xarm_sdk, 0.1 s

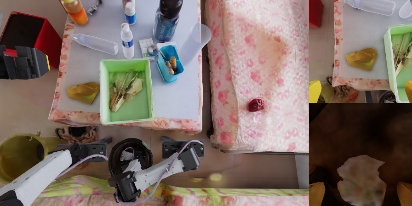R -114 18 117, -6 15 -99, 97 -23 -9, 79. L 277 274 823, 46 -2 -89, -3 -100 1, 94. Camera 117 -16 1140, 18 -12 -98, -1 -99 12
right.set_servo_cartesian([-114.3, 18.5, 116.6, -174.7, -7.8, 75.7])
right.set_gripper_position(718)
left.set_servo_cartesian([276.8, 273.9, 823.4, 179.4, -27.7, -1.4])
left.set_gripper_position(850)

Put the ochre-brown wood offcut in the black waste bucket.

right.set_servo_cartesian([-116.2, 23.9, 130.1, -174.5, -8.0, 75.7])
right.set_gripper_position(724)
left.set_servo_cartesian([276.8, 273.9, 823.6, 179.4, -27.7, -1.4])
